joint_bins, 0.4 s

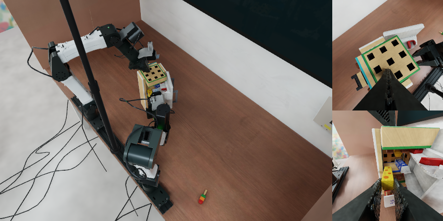R joints 34 80 19 51 -32 -4, 247 29 184, 39 91 -14, 92 -40 0, 21. L joints -16 77 83 -65 16 23, 294 117 286, 40 -40 -82, -70 -71 0, 0. Camera -168 -549 1070, 38 44 -81, 76 -65 0

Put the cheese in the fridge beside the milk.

128 129 128 130 127 128 0 128 128 129 127 128 128 0
